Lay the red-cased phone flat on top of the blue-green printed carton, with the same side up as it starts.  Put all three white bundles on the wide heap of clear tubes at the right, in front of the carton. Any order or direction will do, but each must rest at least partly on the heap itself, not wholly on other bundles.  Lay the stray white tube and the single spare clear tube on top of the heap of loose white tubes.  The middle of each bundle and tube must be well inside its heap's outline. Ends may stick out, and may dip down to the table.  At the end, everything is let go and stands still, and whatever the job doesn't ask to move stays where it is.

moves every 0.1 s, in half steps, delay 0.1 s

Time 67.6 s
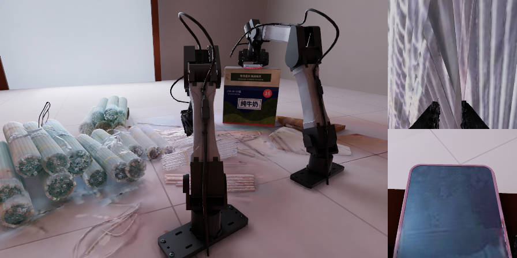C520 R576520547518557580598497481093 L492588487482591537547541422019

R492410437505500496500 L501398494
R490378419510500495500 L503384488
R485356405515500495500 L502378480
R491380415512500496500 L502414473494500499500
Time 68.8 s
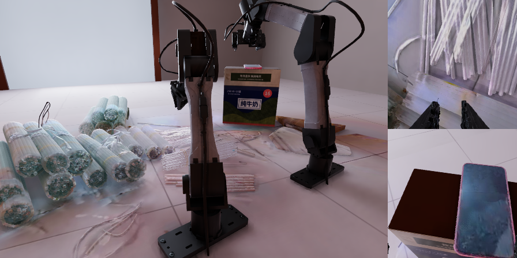C520 R561500525506553585600497495093 L482557479479591536558541430019

R445494413499476495500 L451472419503474488500
R444490419499476497500 L452470417505472489500
R440490426499474497500 L453462420509472489500
R438494432501474498500 L455458424512474488500
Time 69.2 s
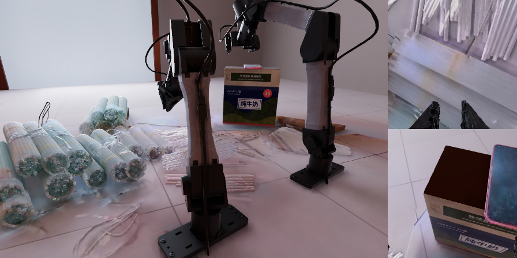C520 R551502515497555583600495506093 L471556466476592531570538440019

R456496445501478498500 L474462447512482491500
R449502448501476498495 L476466451512482491505
R442502453503472499495 L477470449511482490505
R425508450503468499500 L472472438512480488500
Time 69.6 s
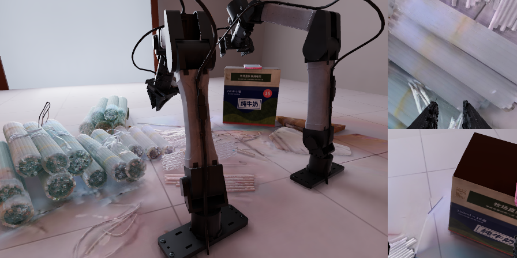C520 R543506510491557582599494516090 L463553457474592529578538450022

R440498457503472499500 L476470448511482490500
R441502466502472501493 L479468450511484490500
R436512478502470501493 L483470450511484490500
R424532479501466498500 L482476437509482489500
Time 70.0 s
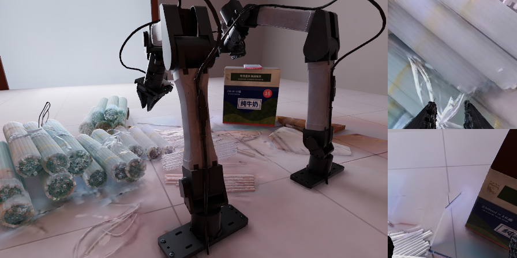C520 R534509507481558579596494527084 L455550449473592529584537461023

R433530480499470497500 L487478445508484491500
R428540491499470497491 L490476447508486491508
R426550502499470497491 L493476446506486490508
R417564506499466495500 L487478436506484490505
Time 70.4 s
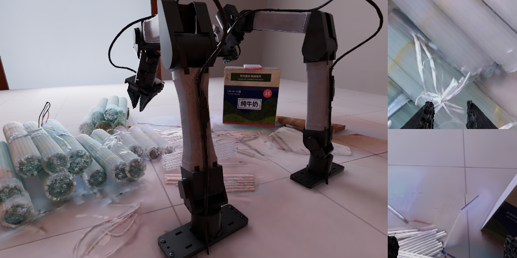C520 R526513507472558577593495538076 L450549441472592529589536471028

R430554500499470495500 L492480444503486490500
R427550500498470496492 L496482444505486489506
R426546499499468497492 L499484443505486489505
R416552503499466497500 L494482436506484487500
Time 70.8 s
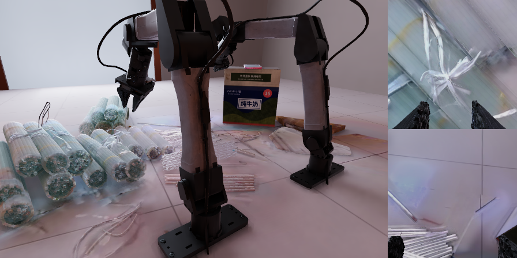C520 R518523510465560572588495547068 L444547434471592527592535481034

R430542500499470497500 L501482444505488489500
R427540500501470498492 L503482445505490489506
R423530500502468501492 L505484445505488489506
R413532505503464502500 L499484436505486489500
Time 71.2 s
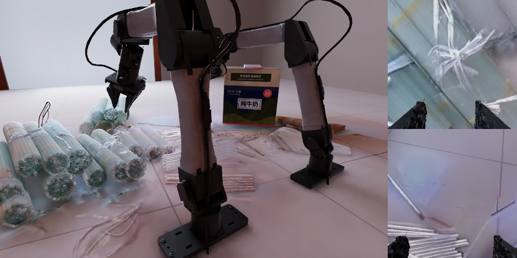C520 R510533514460563567583494556061 L439545427470592526594533490039

R427520500503470502500 L506486448503490490500
R426522499503470502493 L509484447505490489508
R423522500503468502493 L508486444506488487508
R418522504504468505500 L504486439506486487500
